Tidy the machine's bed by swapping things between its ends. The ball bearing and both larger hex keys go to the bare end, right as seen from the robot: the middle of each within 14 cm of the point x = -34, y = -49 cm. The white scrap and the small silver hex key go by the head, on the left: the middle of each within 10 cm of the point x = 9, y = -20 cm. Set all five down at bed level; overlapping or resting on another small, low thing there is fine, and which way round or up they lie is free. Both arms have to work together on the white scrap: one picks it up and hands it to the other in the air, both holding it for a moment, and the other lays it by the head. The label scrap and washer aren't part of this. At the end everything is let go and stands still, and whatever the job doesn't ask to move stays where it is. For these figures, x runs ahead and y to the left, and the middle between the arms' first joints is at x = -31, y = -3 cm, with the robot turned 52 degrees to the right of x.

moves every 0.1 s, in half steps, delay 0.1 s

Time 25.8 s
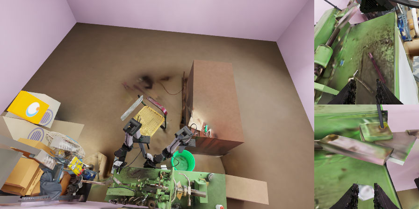C559 R414849288479540411402498522019 L470842301412536468490551585023

R564496515522426490500 L494516502470522508500
R570490513518422488500 L494522502466526508500
R574488517516420488500 L492518504462530510500
R578488519514418486500 L490510506460530513500
R582494521516418482500 L490508508458532515500
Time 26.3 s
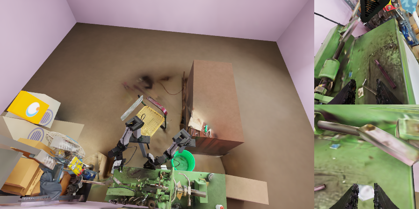C559 R421847290514552416401501484019 L470842299406523474496566575023

R584500527516418478500 L490508510460530513500
R586496533516420476500 L492510508460530513500
R586490537514422474500 L490506506462528512500
R586482537512424474500 L486506504464526512500
R589478539514424472500 L482502502466524512500
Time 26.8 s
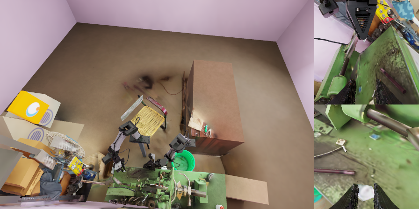C559 R428848291551560438418511444019 L469843300402511486501582558023

R592474537514424470500 L482500500468524512500
R589472539516428470500 L482504498472520510500
R583472543518430472500 L482510498476518508500
R581472545520436474500 L480514496482516504500
R579472543522440476500 L476518496486512502500
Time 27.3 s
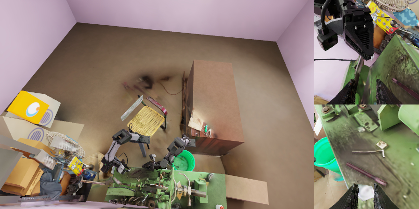C559 R439847293576558470451521415019 L467841300400501497500591541023

R581472539520452478500 L474520492492508500500
R582472533520464480500 L472524490
R572474527518478482500 L474526492
R560476521516488484500 L476528496504502494500
R540478519516496484500 L482532496506502494500
